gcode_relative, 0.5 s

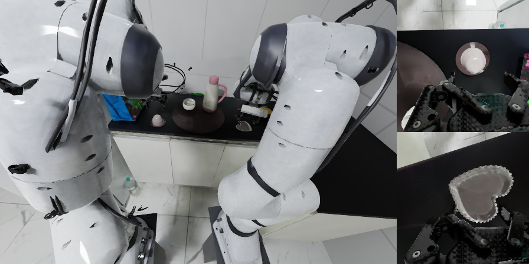R 510 -420 33, -1 0 -100, 42 91 0, 77. L 579 138 114, 0 1 -100, 17 98 1, 88. Camera -114 8 611, 69 -14 -71, -13 -99 7

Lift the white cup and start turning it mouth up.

T1 G91 G1 X14.8 Y58.9 Z0.1 A0.0 B-0.4 C-9.6 S56.5
T2 G91 G1 X-1.3 Y-0.8 Z-58.7 A-0.1 B0.1 C0.0 S87.8
